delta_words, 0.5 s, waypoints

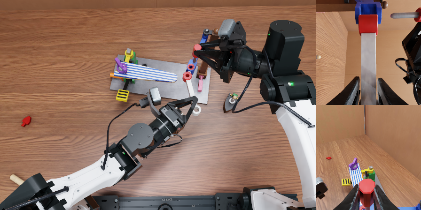R 106 567 335, -86 28 42, 44 0 90, 17. L 93 668 238, 75 -1 66, 0 -100 -2, 20. Camera 912, 0 95 33, 100 0 0

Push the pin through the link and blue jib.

R close 17 L right 3 up 1 away 6 tipleft 1 close 20
